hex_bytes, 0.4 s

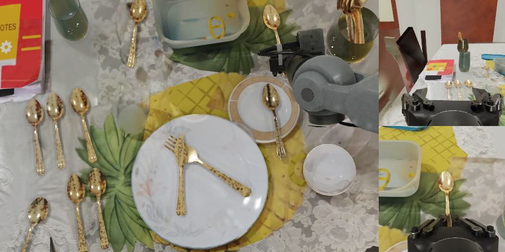R 187 1157 468, -10 84 53, 98 0 19, 9. L -273 1016 68, -14 27 95, 99 1 14, 89. Camera 1174, 0 97 26, 100 0 0

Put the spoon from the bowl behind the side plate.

7F780880F7F48177F5C1A800800800800800800000
